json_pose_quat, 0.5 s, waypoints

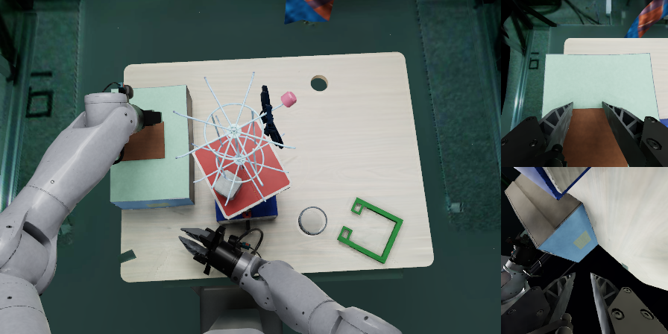R 248 118 83, 50 86 -12, -65 28 -71, 24. L 527 217 125, 33 1 -94, 1 -100 0, 45. Camera 149 -38 1163, 23 -1 -97, -5 -100 0
{"right": {"position": [0.248, 0.118, 0.083], "rotation": [0.658, -0.594, 0.456, 0.083], "gripper": 0.024}, "left": {"position": [0.527, 0.217, 0.125], "rotation": [0.002, -0.986, -0.007, -0.168], "gripper": 0.045}}

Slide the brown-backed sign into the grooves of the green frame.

{"right": {"gripper": 0.023}, "left": {"position": [0.512, 0.214, 0.124], "rotation": [0.002, -0.986, -0.007, -0.166]}}
